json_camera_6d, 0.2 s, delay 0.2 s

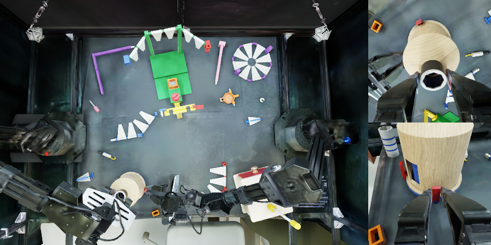R -133 252 780, -96 -12 24, 14 -99 9, 12. L -199 231 668, -3 9 100, -87 -49 2, 36. Camera 857, 2 -9 -100
{"right": {"position": [-0.133, 0.252, 0.780], "rotation": [-0.231, -0.117, -0.966, 0.141, -0.986, 0.086], "gripper": 0.012}, "left": {"position": [-0.199, 0.231, 0.668], "rotation": [-0.493, 0.865, -0.091, -0.870, -0.493, 0.021], "gripper": 0.036}}

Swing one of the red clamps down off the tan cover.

{"right": {"position": [-0.124, 0.253, 0.782], "rotation": [-0.235, -0.120, -0.965, 0.137, -0.987, 0.089], "gripper": 0.010}, "left": {"position": [-0.199, 0.231, 0.668], "rotation": [-0.493, 0.865, -0.091, -0.869, -0.493, 0.021], "gripper": 0.000}}
